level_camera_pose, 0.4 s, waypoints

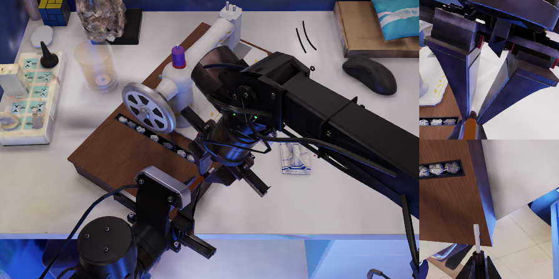R -10 608 354, -34 94 4, 69 28 -67, 11. L -30 597 326, 55 12 83, 83 0 -55, 12. Camera 745, -1 82 57, 100 1 0
R497652339466594504569528433011 L493649332555512583583500445012

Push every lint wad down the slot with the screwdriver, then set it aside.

R497652338466594504569528433036 L493649331555513582583500444000
